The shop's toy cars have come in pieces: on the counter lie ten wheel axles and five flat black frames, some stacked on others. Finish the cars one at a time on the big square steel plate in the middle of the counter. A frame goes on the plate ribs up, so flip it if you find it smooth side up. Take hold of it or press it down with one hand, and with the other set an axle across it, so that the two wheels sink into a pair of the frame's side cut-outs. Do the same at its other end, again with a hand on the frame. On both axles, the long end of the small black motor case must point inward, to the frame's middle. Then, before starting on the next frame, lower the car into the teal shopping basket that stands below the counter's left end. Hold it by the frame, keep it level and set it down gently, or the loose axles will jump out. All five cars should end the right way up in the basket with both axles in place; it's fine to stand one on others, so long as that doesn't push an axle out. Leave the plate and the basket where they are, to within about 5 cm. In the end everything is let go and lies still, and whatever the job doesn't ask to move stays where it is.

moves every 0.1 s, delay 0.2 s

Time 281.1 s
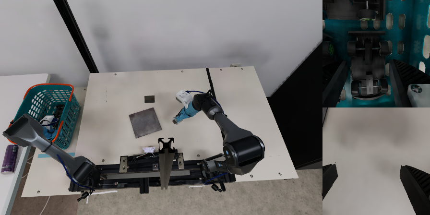C560 R526710362479595524577502563094 L344762350513597520599487498057

hold
hold
L499486497
L499471493
L495451499
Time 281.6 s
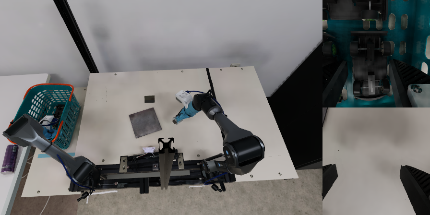C560 R526710362479595524577502563094 L343762351512597521599488498057

L491436506500500501500
L488429519500498503500
L487427527500496505500
L495428531499486504500
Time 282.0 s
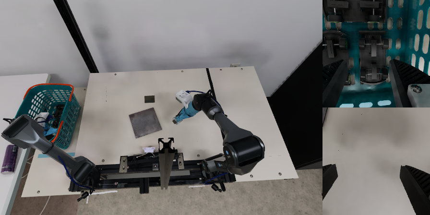C560 R526710362479595524577502563094 L340750351511597520599489499057

L503428531499476503500
L507428530500467503538
L508427528501462503538
L507434524503465503526
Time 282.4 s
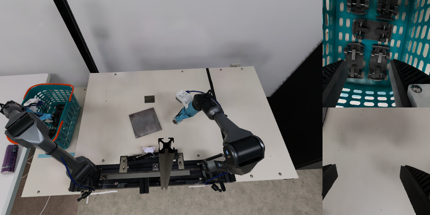C560 R526710362479595524577502563094 L337729361502598520598494517063

L506442520503469503507
L504461511502481502500
L502476504501490502500
L502486499500496501500
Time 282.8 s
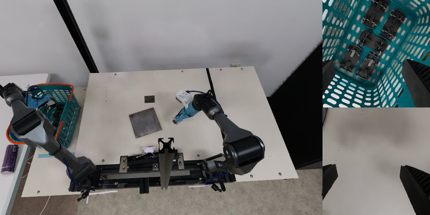C560 R526710362479595524577502563094 L338712369492598520586497551094

L502489498
L502489499
L502489500
L502489500
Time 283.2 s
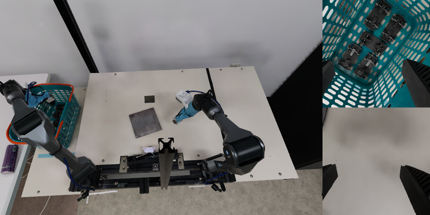C560 R526710362479595524577502563094 L338710369490598520583497556094

L502489500
L502489500
L501489500
L500492500
L499496500
